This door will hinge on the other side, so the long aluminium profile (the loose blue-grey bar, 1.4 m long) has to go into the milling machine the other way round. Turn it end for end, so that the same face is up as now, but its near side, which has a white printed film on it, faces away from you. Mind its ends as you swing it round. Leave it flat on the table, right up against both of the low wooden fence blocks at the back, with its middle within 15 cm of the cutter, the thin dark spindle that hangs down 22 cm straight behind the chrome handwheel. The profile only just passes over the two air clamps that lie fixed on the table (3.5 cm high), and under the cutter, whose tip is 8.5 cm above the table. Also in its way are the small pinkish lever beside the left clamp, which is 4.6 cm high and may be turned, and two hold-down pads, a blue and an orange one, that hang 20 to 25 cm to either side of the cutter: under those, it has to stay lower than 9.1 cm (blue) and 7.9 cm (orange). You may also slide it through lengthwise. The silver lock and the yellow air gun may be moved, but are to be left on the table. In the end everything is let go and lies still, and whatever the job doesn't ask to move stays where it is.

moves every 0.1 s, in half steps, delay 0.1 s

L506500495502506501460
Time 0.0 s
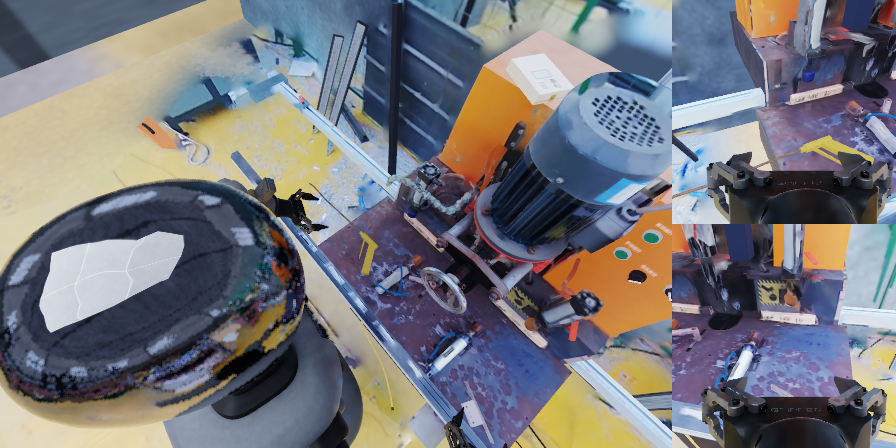C561 R584708241553556563577500436102e459671163 L491711378578557525530500404102e367662299

L514498491502510501460
L525500479502518504466
L534502470503524507485e479472584
L540502458503532510495e478464612
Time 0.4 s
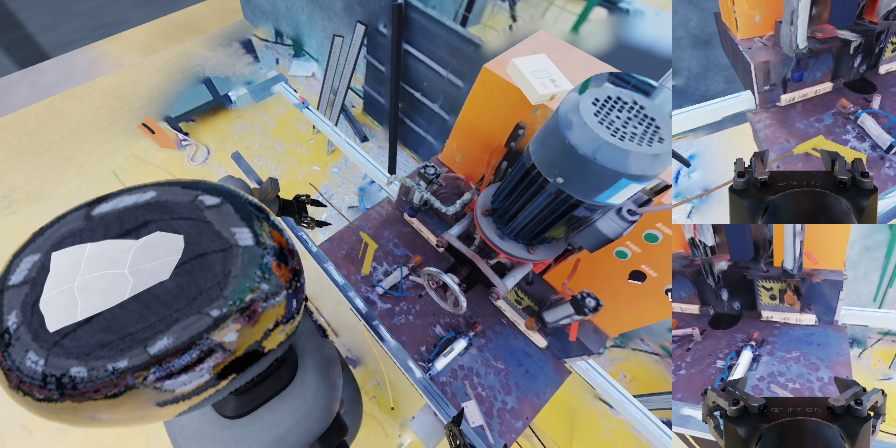C561 R584708241553556563577500436102e459671163 L493710376579558520523502403063e366661304

L541508450503536512500
L539512442501538516500
L538512441503536517500e515468634
L534516439503536520500e524456641
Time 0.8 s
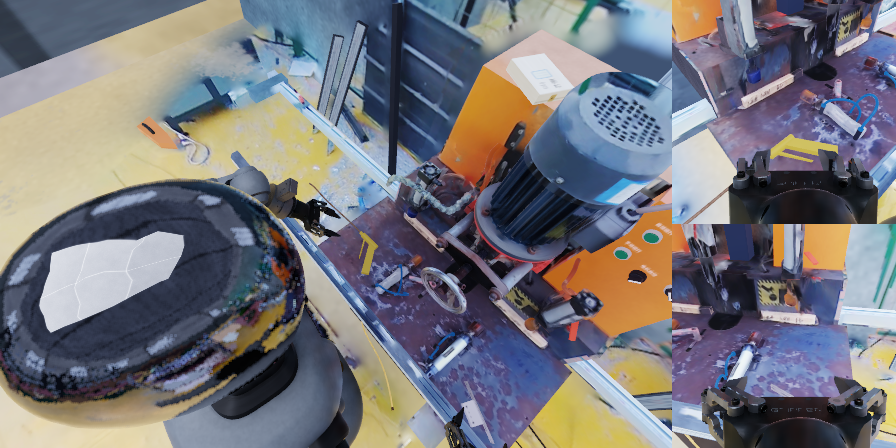C561 R584708241553556563577500436102e459671163 L501711366577564502498505400059e364656327

L528520434502536521500
L526520437505534521500
L520522438506532522500e576412661
L514524439507530525500e606368678
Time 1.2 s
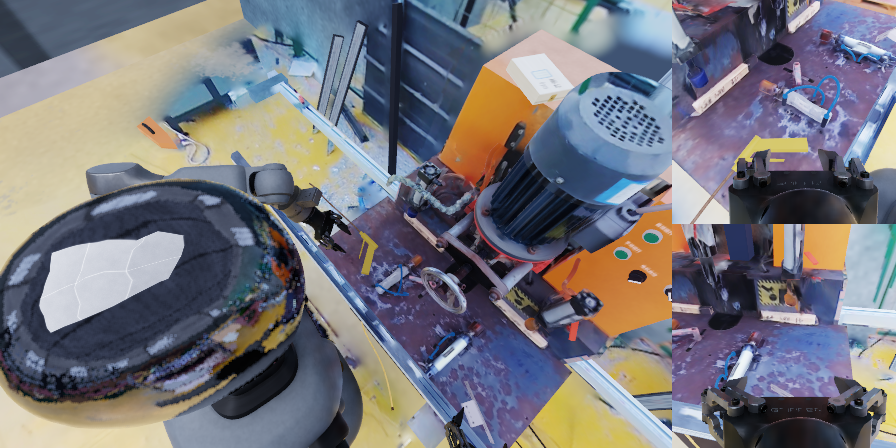C561 R584708241553556563577500436102e459671163 L508715353563576485471505405059e375646359

L506530437509532529500
L499534443512530528500
L498532452515528528500
L494532457516528526500
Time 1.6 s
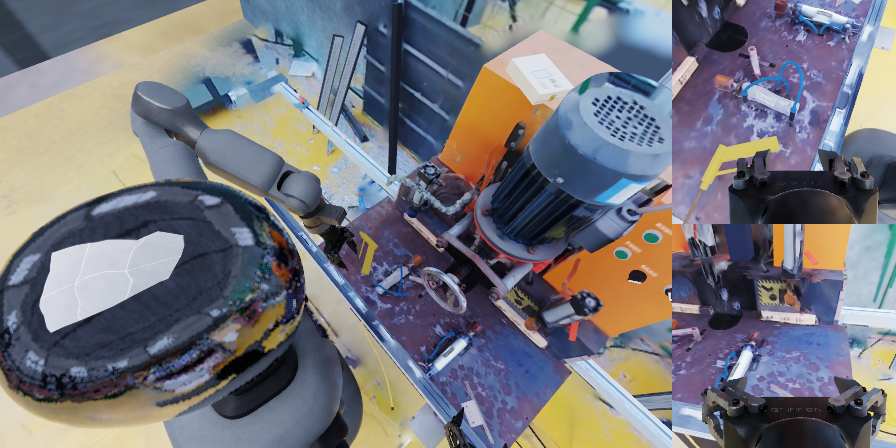C561 R584708241553556563577500436102e459671163 L510720340543588478451503413059e404619389

L495534459516528526500
L497530463517526524500e706418508
L498526472519524521500e690428486
L495518486514516515500
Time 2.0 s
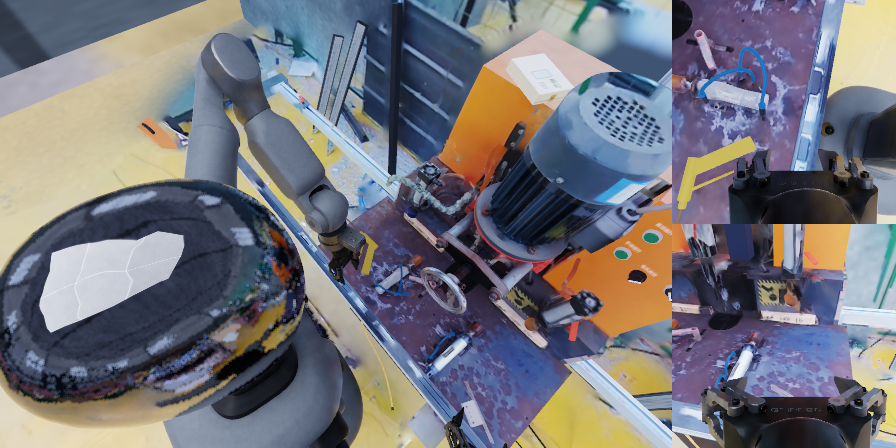C561 R584708241553556563577500436102e459671163 L509726332522596482435501424059e444600397

L497516488511512513500
L499514487512512511500e606466466
L501512486513514509500e610456453
L500510497511510508500
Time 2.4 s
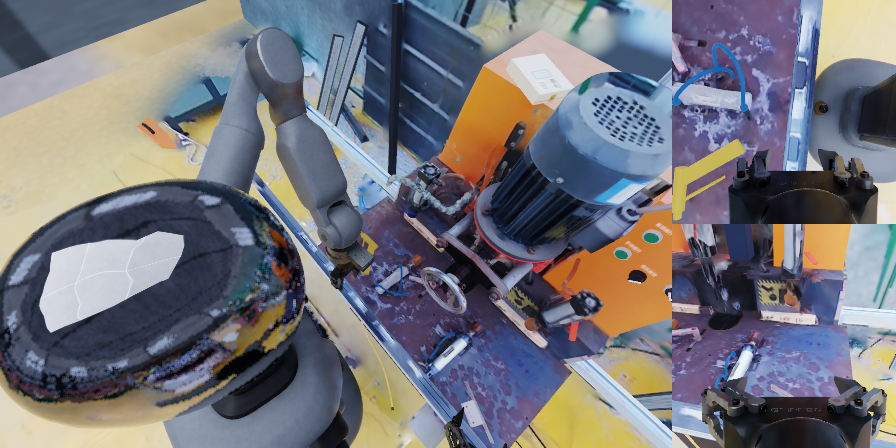C561 R584708241553556563577500436102e459671163 L508729328511599489428500431059e466593392

L497510498509508509500
L501510496508508506500e570470454
L503508492508508506500e579462441
L500506503509506504500
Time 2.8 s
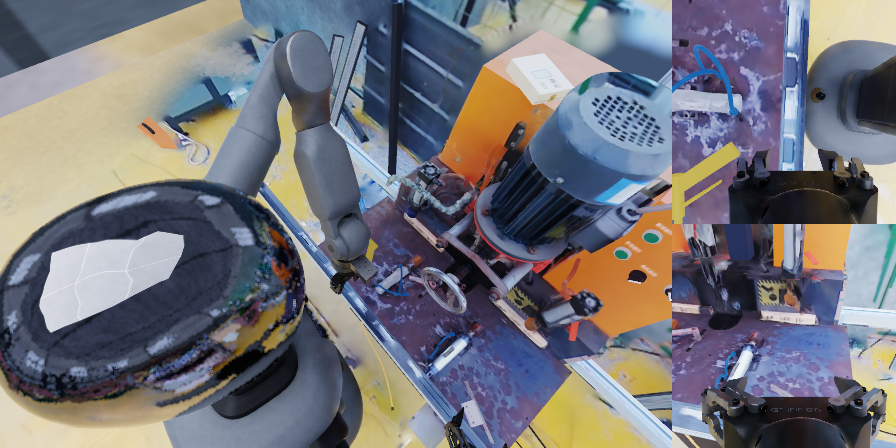C561 R584708241553556563577500436102e459671163 L507731326505600494423500436059e481588384

L500506503508506503500
L498506499506506505500e552472449
L501504496e543472454
L504500505
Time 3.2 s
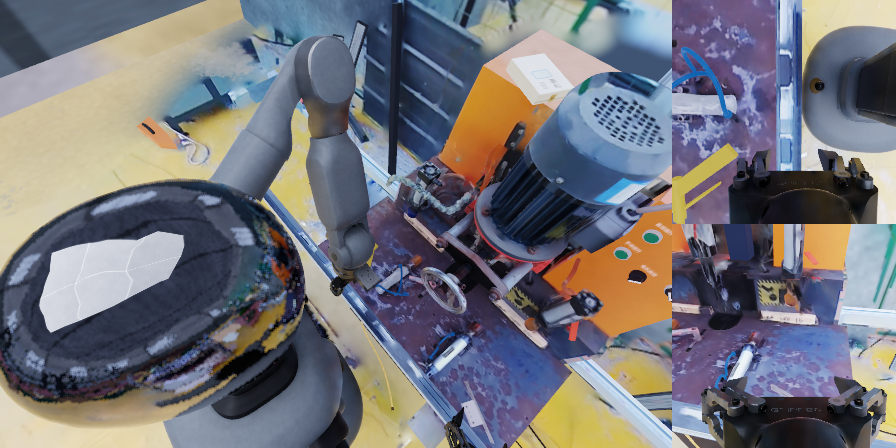C561 R584708241553556563577500436102e459671163 L507733325502600498421500439059e490584376

L501500506
hold
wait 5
L500514500
L500526500497500498500
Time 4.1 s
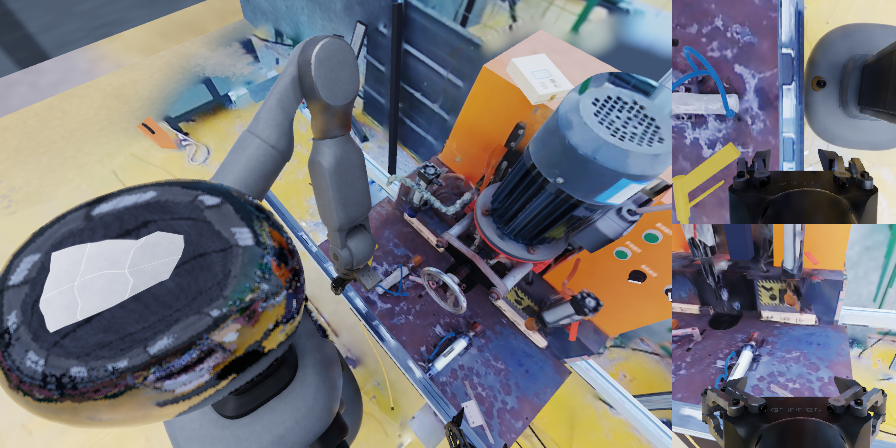C561 R584708241553556563577500436102e459671163 L507733326501600499421501439059e492582374

L500544500495500496500e529520487
L502556501494498495500e534532490
L502556504495500496500
L499552504495500496500
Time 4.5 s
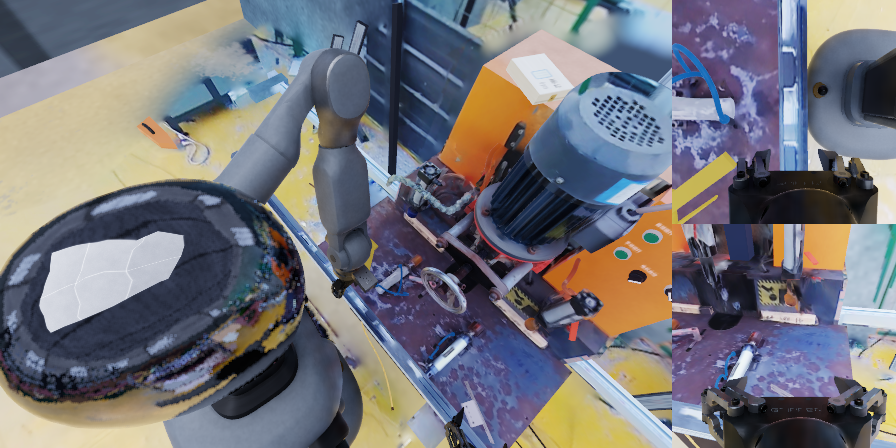C561 R584708241553556563577500436102e459671163 L508742326504600495421501439059e497587373

L500536503
L496524502
L501510498498498499460
L500504500498498499460
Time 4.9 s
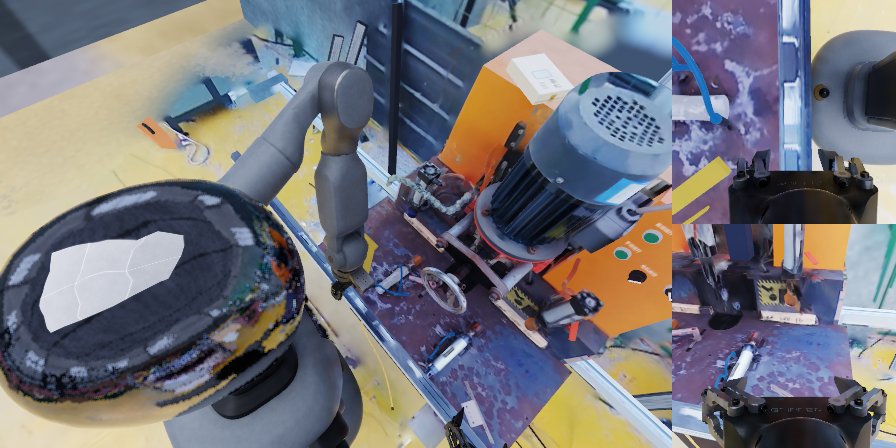C561 R584708241553556563577500436102e459671163 L508748326506600493421501439054e499593374

L500502500500500500460
L499502502500500500466
L499502502500500500466
L499502502500500500466
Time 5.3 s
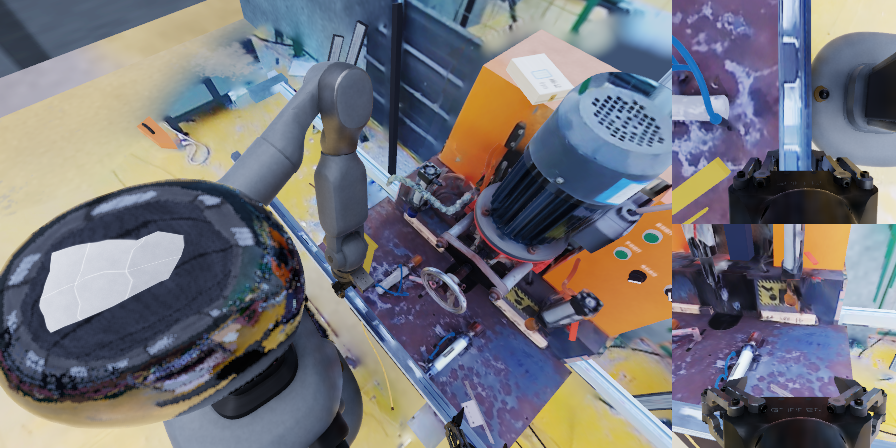C561 R584708241553556563577500436102e459671163 L508748326506600493421501439035e498594375

L496484505
L494466508
L487446518
L478436524
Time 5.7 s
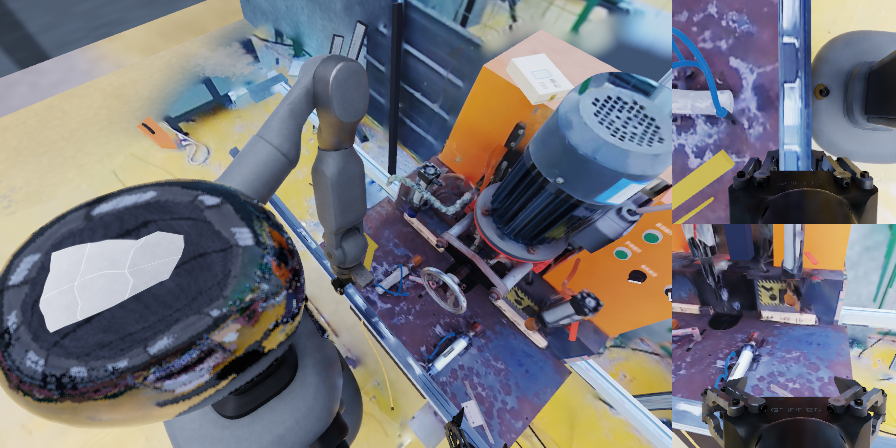C561 R584708241553556563577500436102e459671163 L507744328506600493421501439035e495589375

L464436543502500501490
L459438554503500502490e430420494
L455456556e440434491
L457470553502500501490
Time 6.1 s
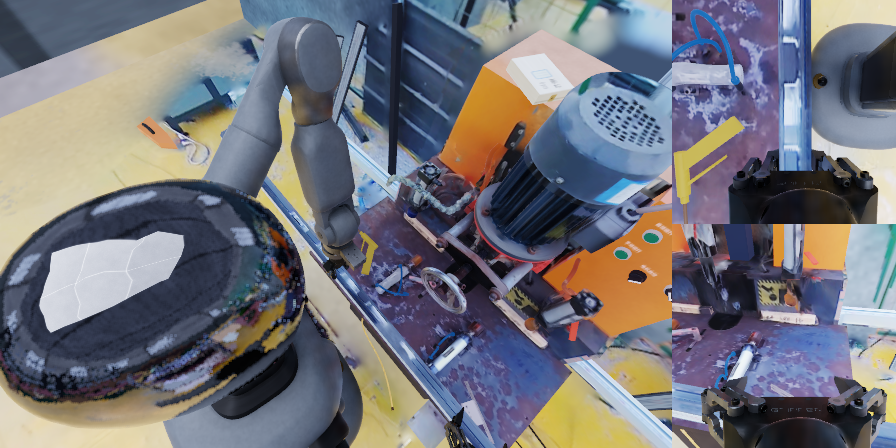C561 R584708241553556563577500436102e459671163 L500732338505600495421501439035e482575376

L455478549503500502490
L455480552
L458480551
L462480546502498501490
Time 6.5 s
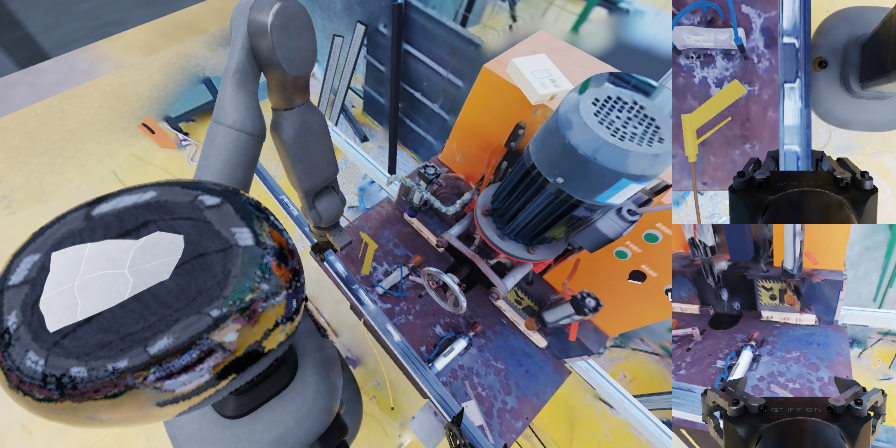C561 R584708241553556563577500436102e459671163 L492728348504600497420501440035e473568375

L474486533
L478488524e464488501
L482490519e463490503
L482490522
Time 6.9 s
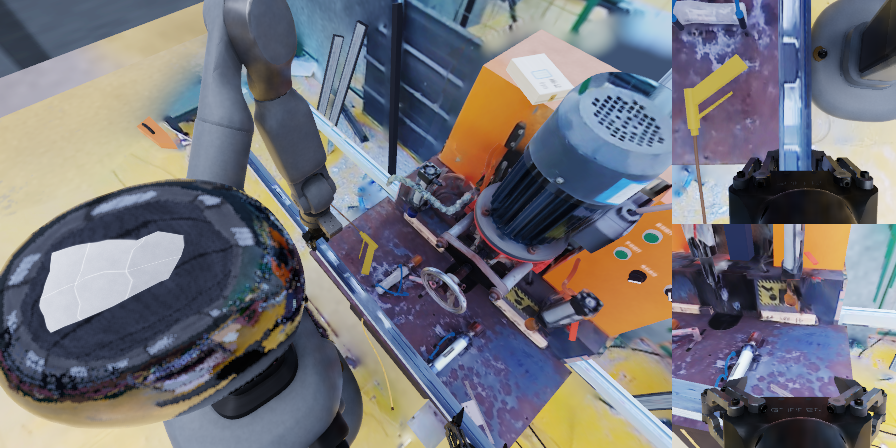C561 R584708241553556563577500436102e459671163 L486725356503600498421501439035e465563375

L486492517502500501490
L491494513
L492494511
L495496506
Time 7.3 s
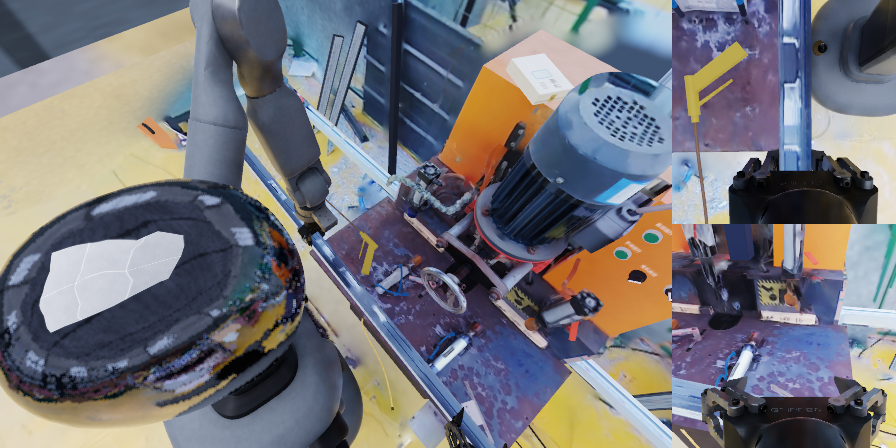C561 R584708241553556563577500436102e459671163 L482724360503600498421501439035e461561374

L498496506
L498496506
L496496509
L496496509
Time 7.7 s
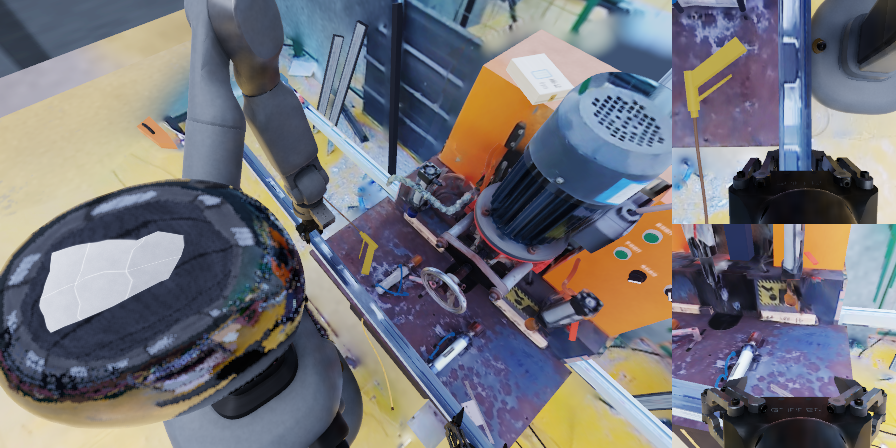C561 R584708241553556563577500436102e459671163 L481723361503600498421501439035e460560373

L498496506
L500498503
hold
hold
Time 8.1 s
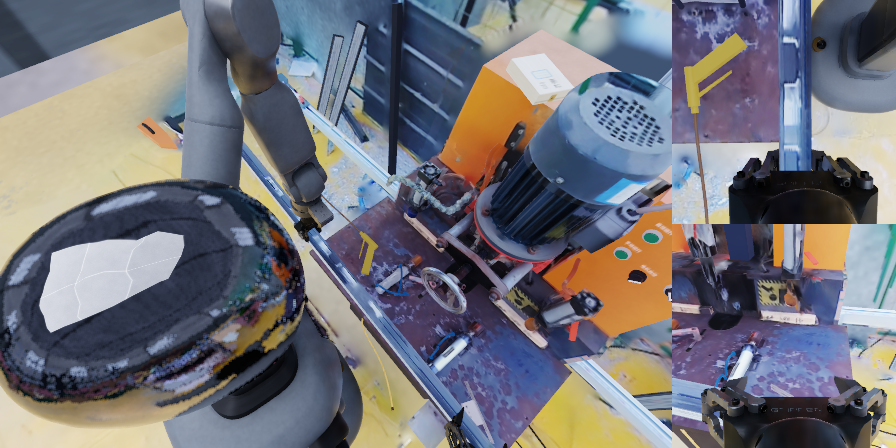C561 R584708241553556563577500436102e459671163 L480723362503600498421501439035e459560373

L504498501
L504498501
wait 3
L489494515502500501490
L476488530
L462482549
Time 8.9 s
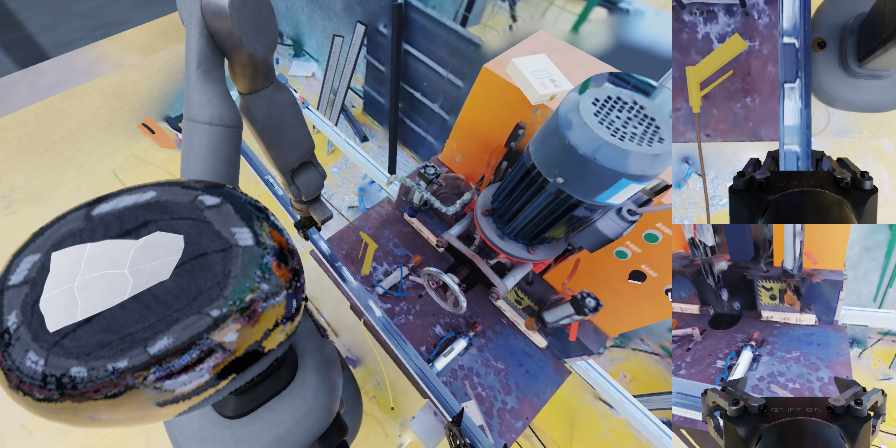C561 R584708241553556563577500436102e459671163 L480722363503600498420501440035e458559373

L456480557503500502490
L454478561505498504490
L454478561505498504490e460482484
L454478561e458484487
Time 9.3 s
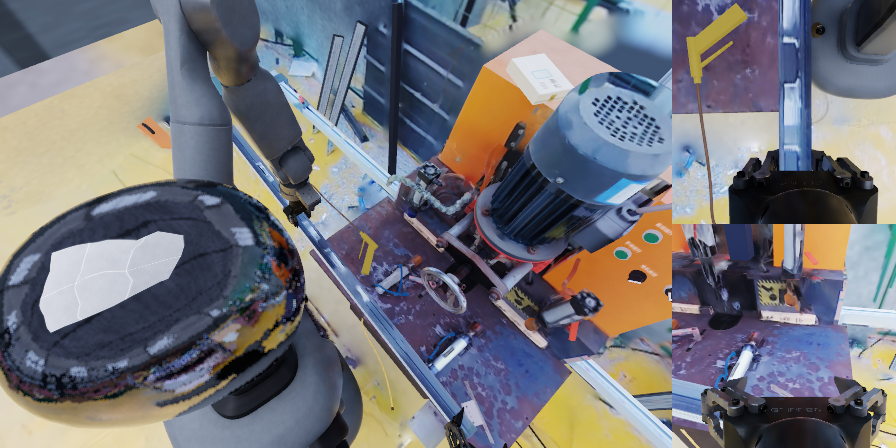C561 R584708241553556563577500436102e459671163 L471718374501600500420501440035e452554368

L457480560504500501490
L468484544
L464484546
L459480550503500502490
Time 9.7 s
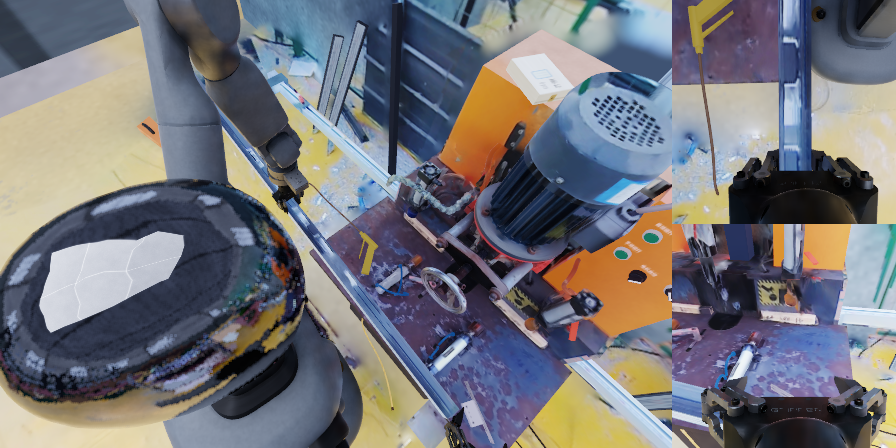C561 R584708241553556563577500436102e459671163 L463714384501600501420501440035e446552366

L451478561505500504490
L464482550505500504490e479494492
L466482547e476496492
L460480552503500502490
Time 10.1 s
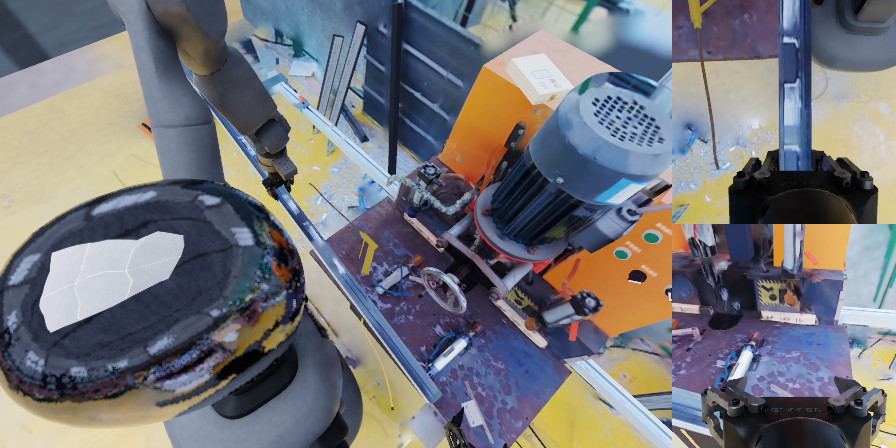C561 R584708241553556563577500436102e459671163 L456711392499600503419501441035e443550364

L451476561505500504490
L464482550506500502490
L465480549
L458478551503500502490
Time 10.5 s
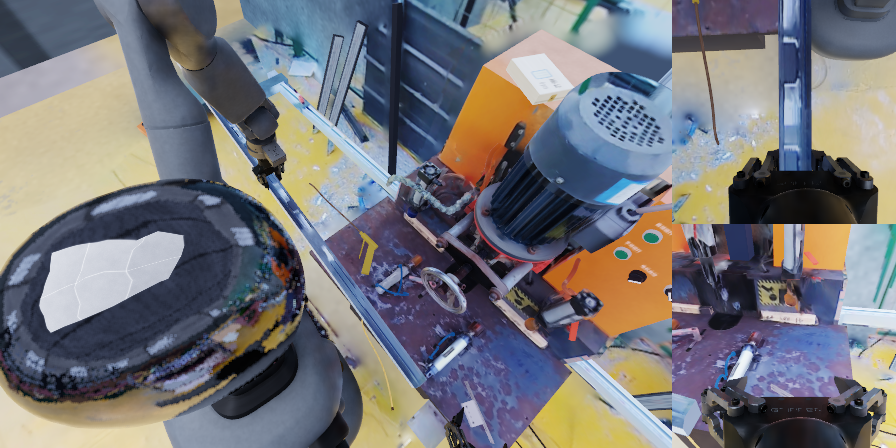C561 R584708241553556563577500436102e459671163 L448707401498600504419501442035e439549362

L450474563506500505490
L461480551506500505490e481500496
L463480548e477500498
L458478551504502501490
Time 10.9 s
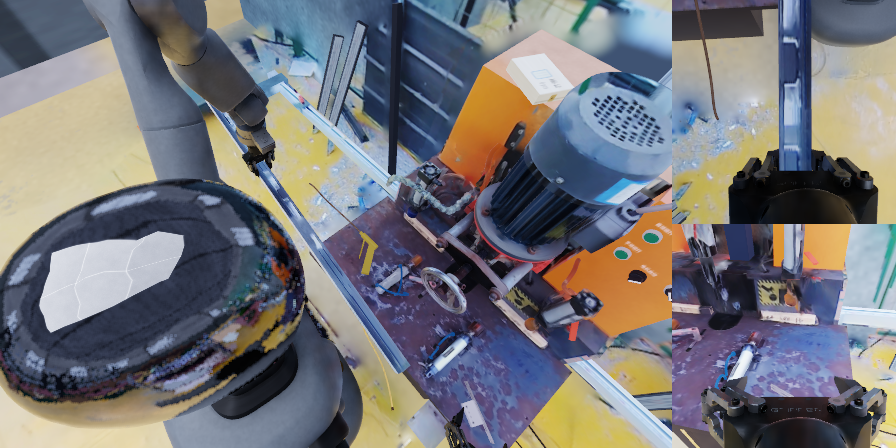C561 R584708241553556563577500436102e459671163 L440703410496600506418501442035e437549362

L447474563505502504490
L461480551505500504490
L463480548506500502490
L455476552505502504490
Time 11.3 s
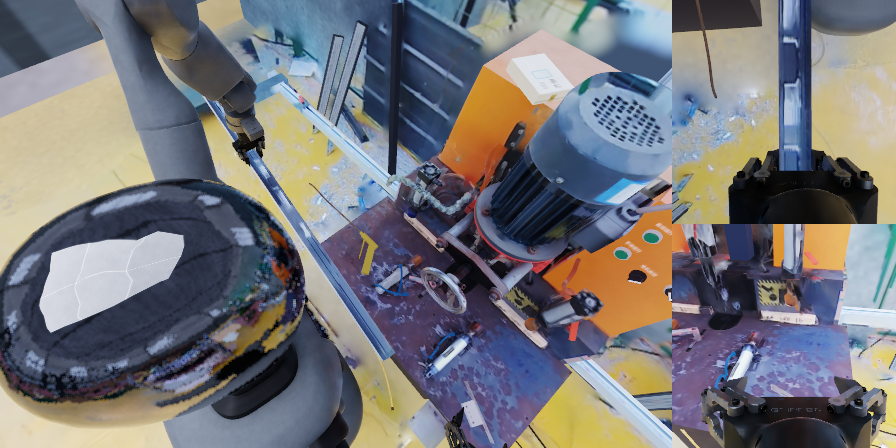C561 R584708241553556563577500436102e459671163 L433700419495600508417501444035e434550362

L447472563506500505490
L460478552506500502490
L459478550505500504490
L457478553505500504490
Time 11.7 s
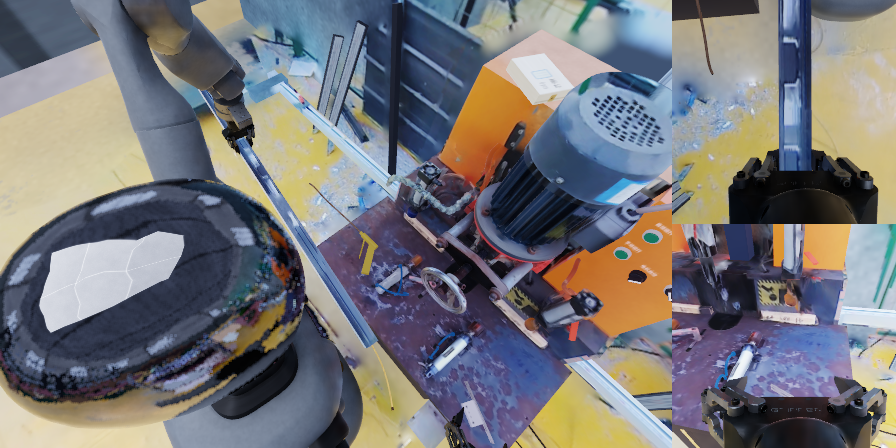C561 R584708241553556563577500436102e459671163 L425696427494599510417500444035e432550363

L448472566508500506490
L457476553506500505490
L461478551505500504490e475510507
L457478556505500504490e471514509
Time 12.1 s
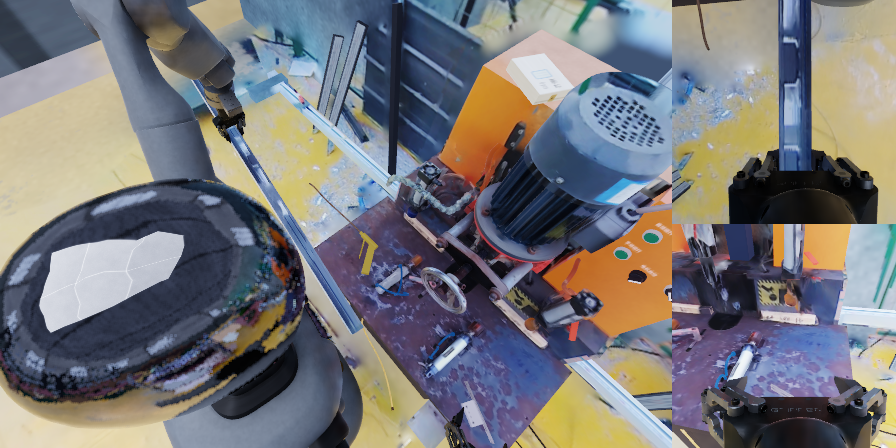C561 R584708241553556563577500436102e459671163 L417693436492599512416500445035e430552365

L447474567507500507490
L460474555508500506490
L460478552507500507490
L453482555505498506490
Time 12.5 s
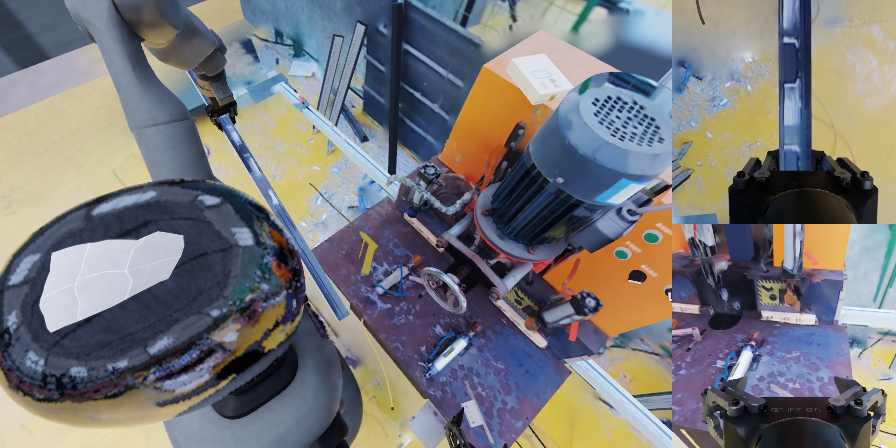C561 R584708241553556563577500436102e459671163 L410690445490598514416499445035e426555367

L445478566507498507490e473522517
L456476554507500507490e471516509
L460480555509500509490
L457484560507502510490
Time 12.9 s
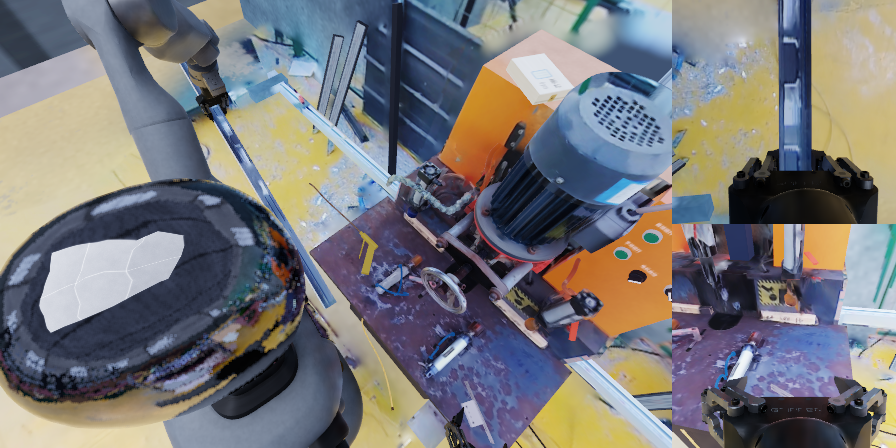C561 R584708241553556563577500436102e459671163 L401688455486598517416497445035e422559371

L452486564508502513490
L454486561508506513490
L454492558509508511490e481524516
L454500546508512513490e477520511
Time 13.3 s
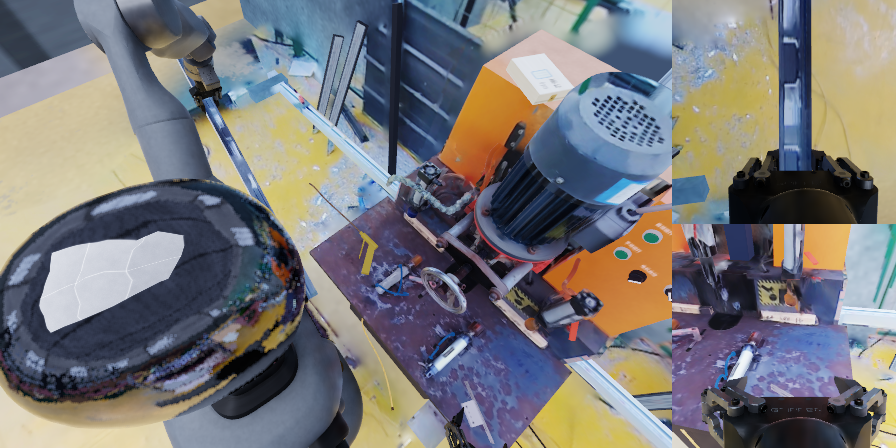C561 R584708241553556563577500436102e459671163 L394688463480596520416493447035e421563375

L459502537509516511490
L460504525507522510490
L453506513505524511490
L452514502500530510490
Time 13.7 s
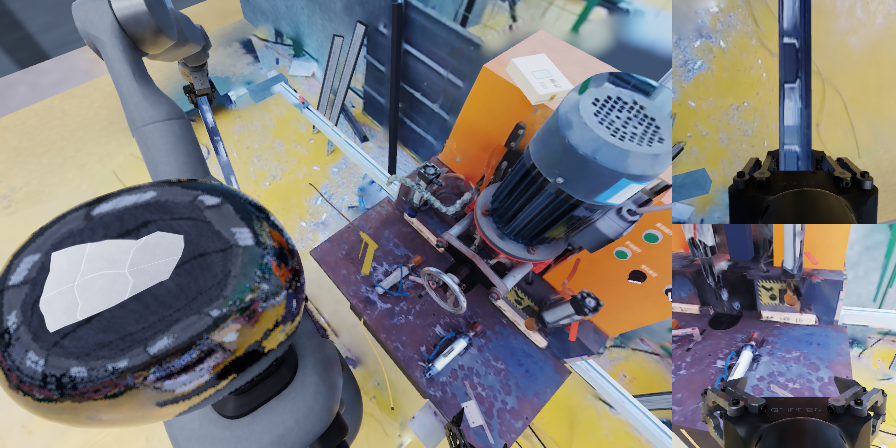C561 R584708241553556563577500436102e459671163 L385691470475593527409488460035e417567376

L454516499501534508490
L452516498503536507490
L455516497503538507490
L457516494500538507490
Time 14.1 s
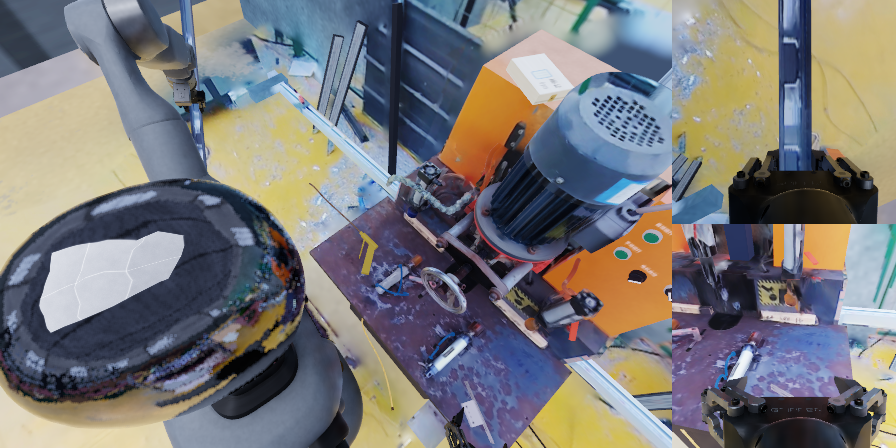C561 R584708241553556563577500436102e459671163 L378695469478592532403484481035e414568376

L459516495498538506490
L461514499499538504490
L459510505499538504490
L461508509499538504490
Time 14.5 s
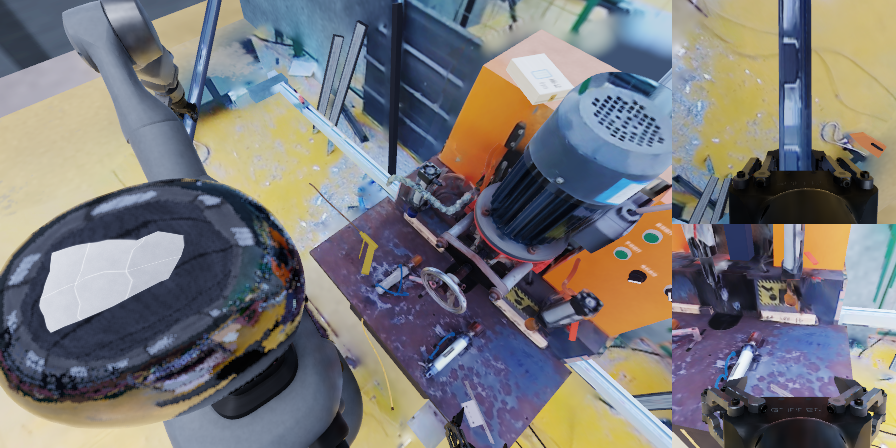C561 R584708241553556563577500436102e459671163 L371702466487593535403481514035e410572377

L463508508499540504490
L464508509498540506490
L465506511498538506490
L467506511496538505490
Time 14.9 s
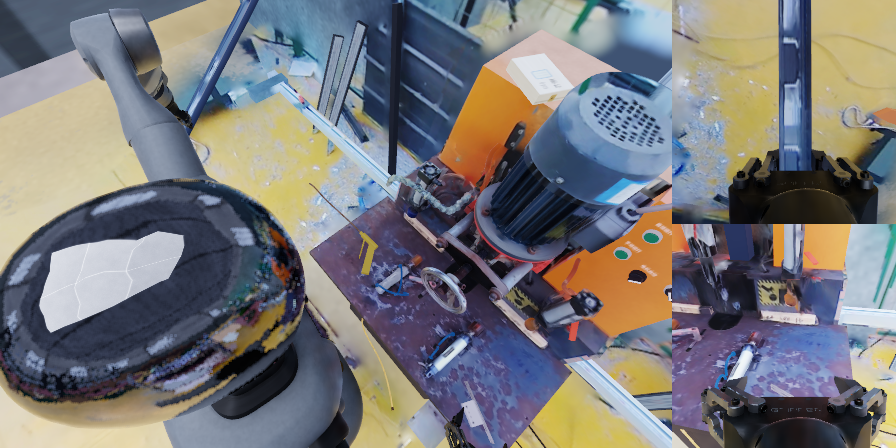C561 R584708241553556563577500436102e459671163 L366708466496594534411481542035e408578380

L467504511497538508490e501540523
L468502514496540509490e504540522
L471502513496540509490
L472502515496540509490
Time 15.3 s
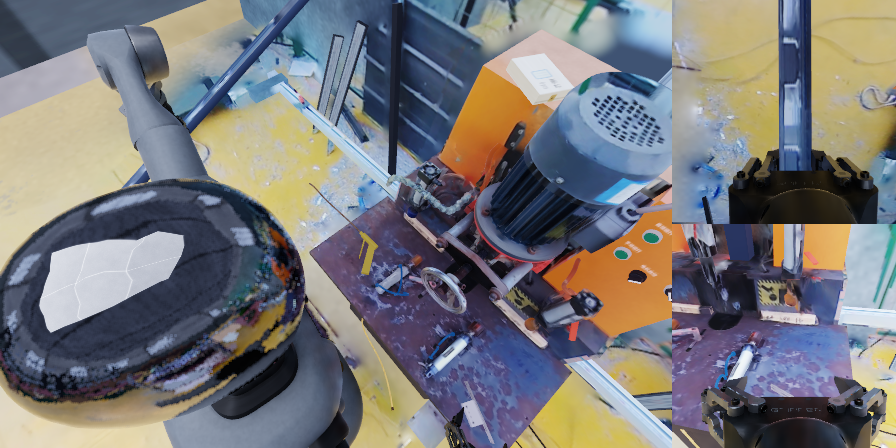C561 R584708241553556563577500436102e459671163 L363712465503595530425482564035e407586384

L478502514496538509490
L483500517496538512490
L486500517496540512490
L492498519497540510490
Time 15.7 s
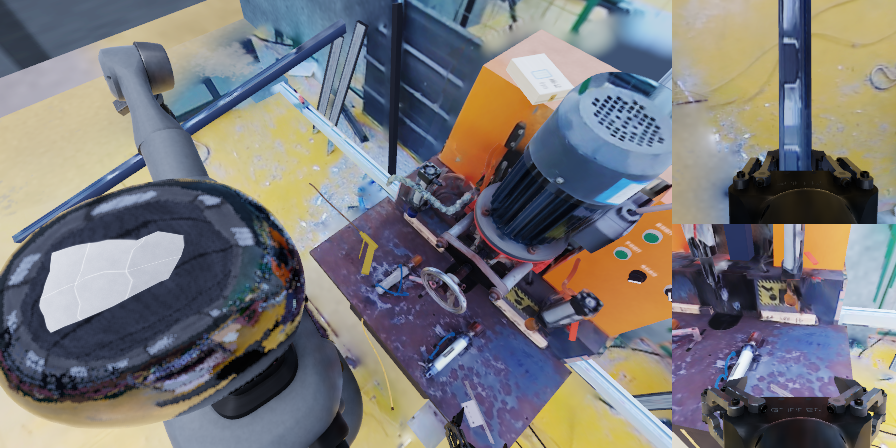C561 R584708241553556563577500436102e459671163 L359716465505597523450483585035e405595387

L499498522499538509490
L502496521497532510490
L503494520499528509490
L504490518499518504490
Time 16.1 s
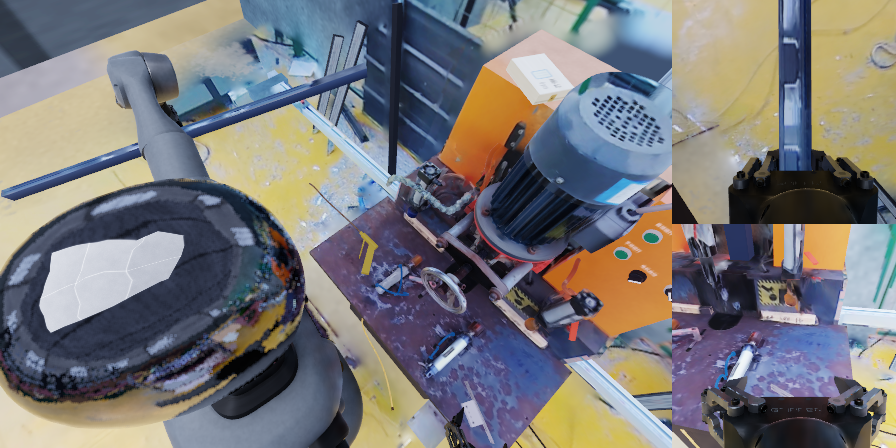C561 R584708241553556563577500436102e459671163 L359719466504598517474484595035e404602389

L506490516499516504490
L502494514500518507490
L504492515501518506490
L507492517502514504490
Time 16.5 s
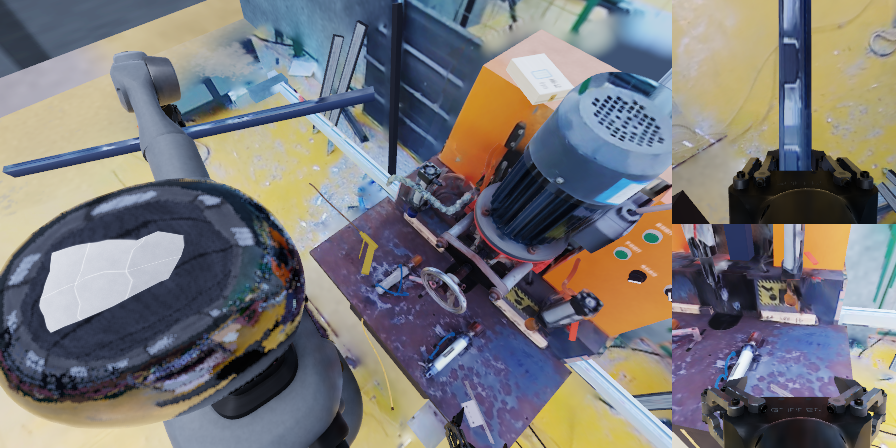C561 R584708241553556563577500436102e459671163 L361720467503599515487486598035e404604389

L504490515502510504490
L501490513503506502490
L501488513
L500488510
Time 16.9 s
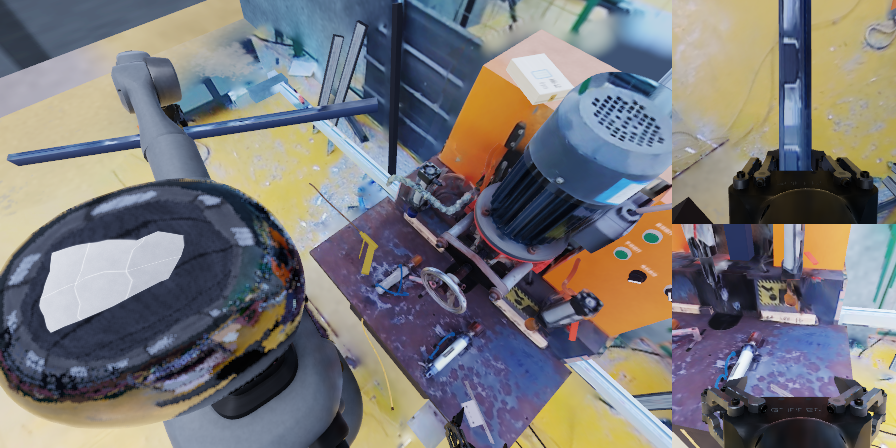C561 R584708241553556563577500436102e459671163 L362720468503599515493486599035e404604389

L499490509
L499490509
L499490509
L500490507
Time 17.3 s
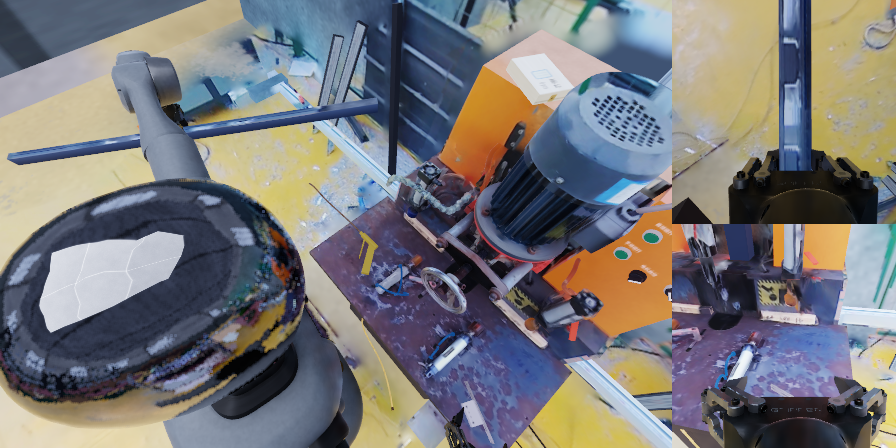C561 R584708241553556563577500436102e459671163 L362720468503599515493485599035e404604389

L499494504
hold
hold
hold
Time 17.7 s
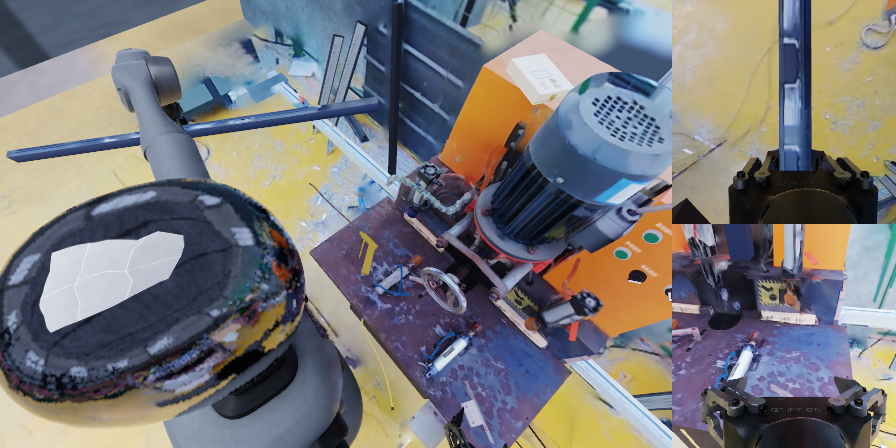C561 R584708241553556563577500436102e459671163 L362719469502599516493485599035e404604389

hold
L500502500499502502490
L502502501499504502490
L506504502499508502490
L509506501498512503490
L510506503496516505490
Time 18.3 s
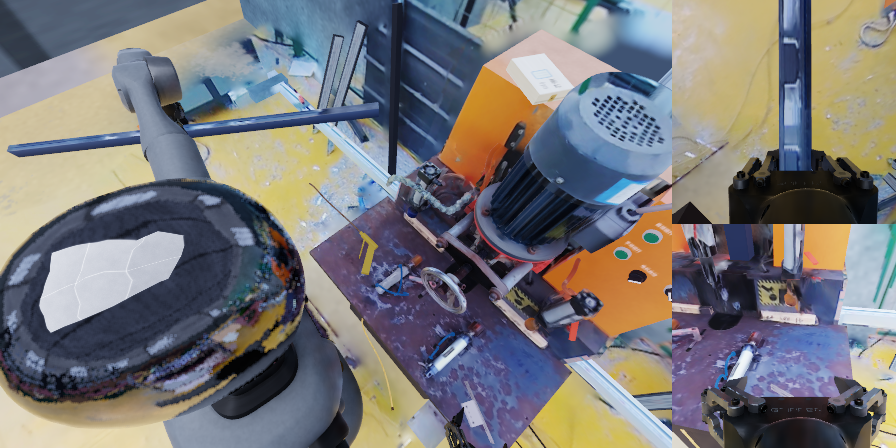C561 R584708241553556563577500436102e459671163 L362719469502599515498485599035e404604389

L513506507496516505490
L520506510498520506490
L524506508498524506490
L535504510498528506490e495496496
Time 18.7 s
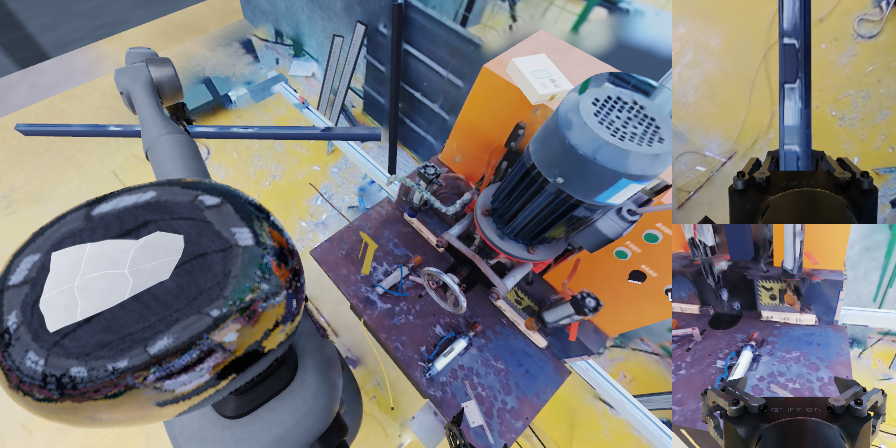C561 R584708241553556563577500436102e459671163 L365720470499599513512488599035e405605390

L542504513498528506490e495496496
L561502522498530506490
L573502525498534506490
L577500523498532506490
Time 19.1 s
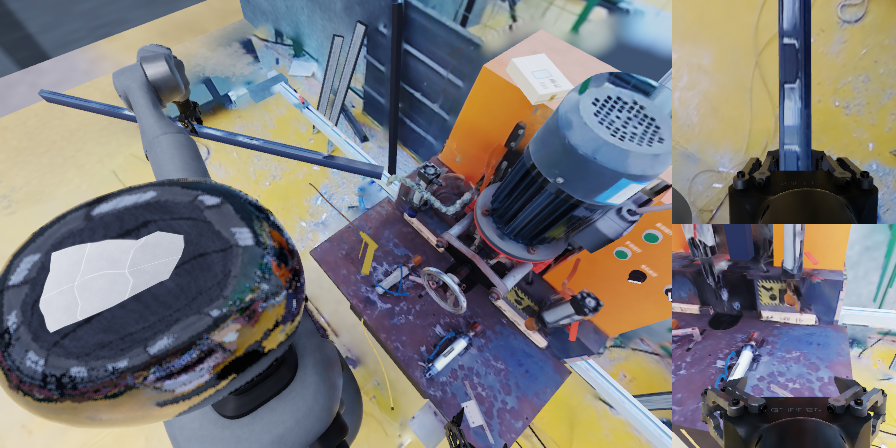C561 R584708241553556563577500436102e459671163 L373721473495599511533491594035e405604390

L578500522498526506490
L562500517498518503490
L560502516498516503490
L563504518498516506490
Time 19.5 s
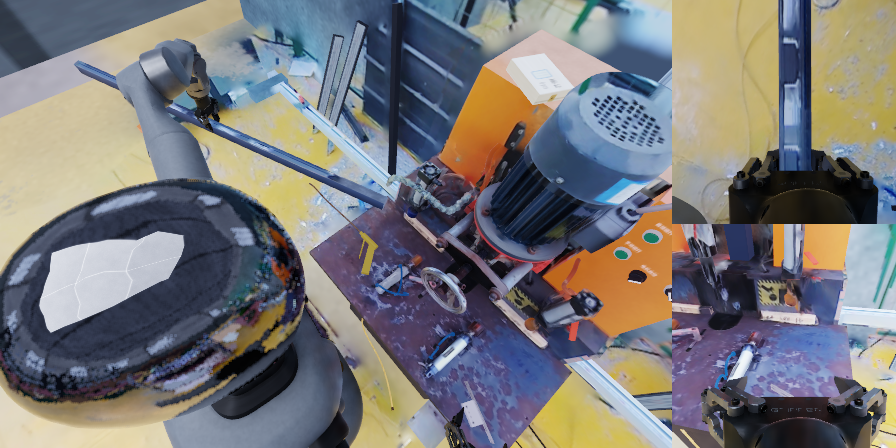C561 R584708241553556563577500436102e459671163 L385721477493599511548493587035e406604390

L569504517499514504490
L574506517499512502490
L572508513498510503490e507522507
L576506518499510502490
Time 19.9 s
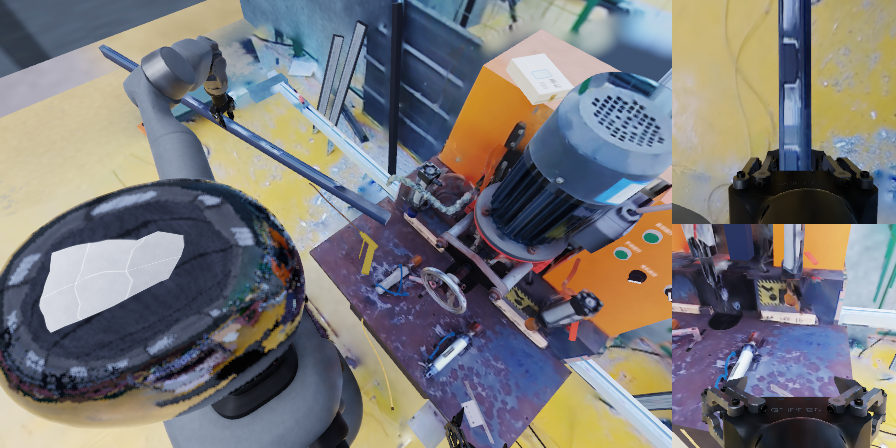C561 R584708241553556563577500436102e459671163 L399721481490599511558497581035e408606392

L554504514500506500490
L551506512499506502490
L553506511498506506490e556496521
L576504518500508503490e568494522
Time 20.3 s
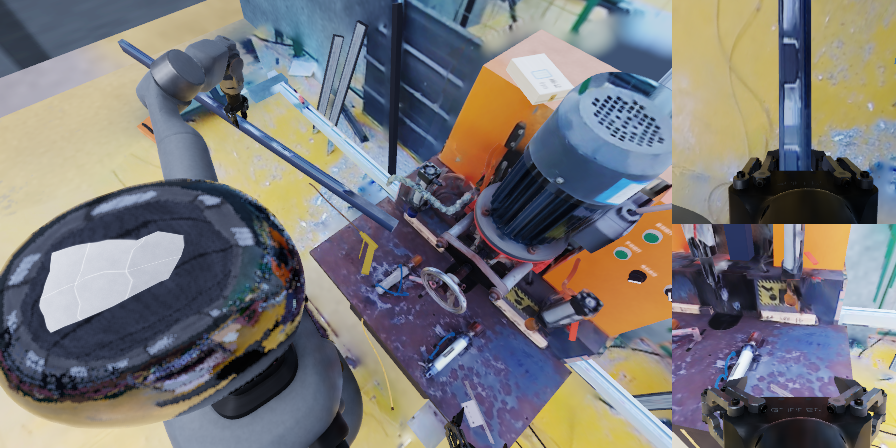C561 R584708241553556563577500436102e459671163 L410723483489599510562499579035e413609394

L554502514502506501490
L543508506499504502490
L549514503498504503490
L572512510500506503490
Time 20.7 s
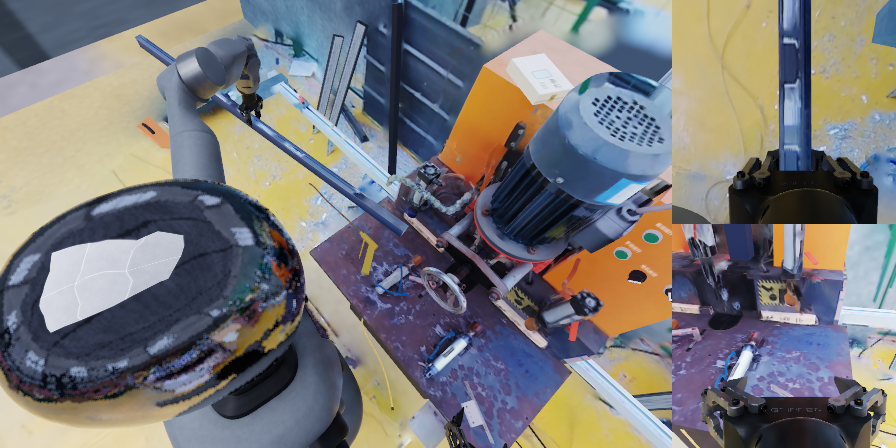C561 R584708241553556563577500436102e459671163 L422724485488599511565499576035e423609397

L555506510
L543510502499504502490
L548514498
L569514500499506502490
